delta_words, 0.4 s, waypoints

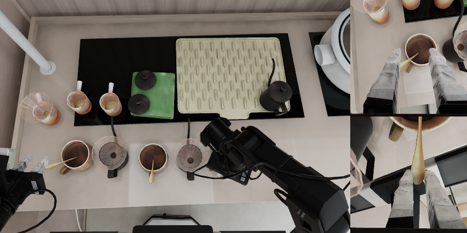R 147 748 60, -3 99 -16, 90 -4 -44, 16. L -323 630 85, 6 67 74, 100 0 -9, 33. Camera 853, 1 95 30, 100 -1 0

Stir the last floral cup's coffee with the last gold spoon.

R right 1 down 6 tipaway 1 ccw 2 tipright 2 close 16 L right 0 open 1
